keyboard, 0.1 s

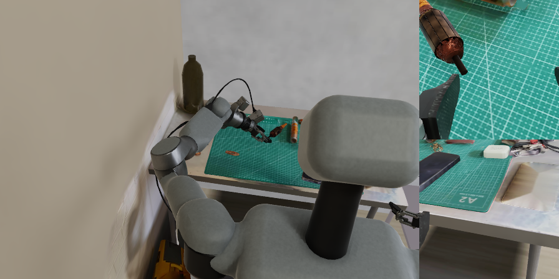R 612 784 702, -9 30 95, 100 4 8, 100. L 246 849 1127, 70 65 28, 31 7 -95, 64. Camera 908, 0 61 79, 100 0 0

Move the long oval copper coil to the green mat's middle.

L> a30 f3 s10 k1 e3 j3
